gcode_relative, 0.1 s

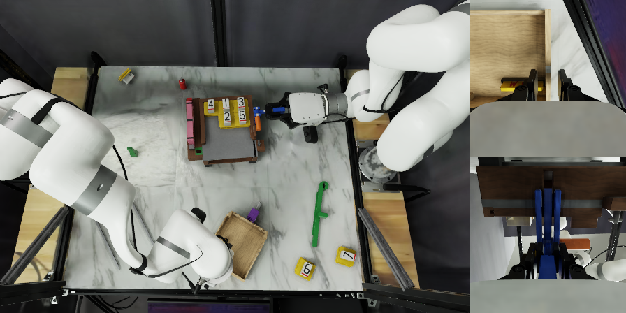R 133 -169 132, -9 100 -1, -100 -9 0, 24. L -317 -22 63, -1 0 -100, -87 50 1, 26. Camera -317 -66 991, 33 1 -94, 1 -100 0

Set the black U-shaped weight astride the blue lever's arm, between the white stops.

T1 G91 G1 X0.0 Y0.0 Z0.0 A0.0 B0.0 C0.0 S22.3
T2 G91 G1 X0.0 Y0.0 Z0.0 A0.0 B0.0 C0.0 S27.1
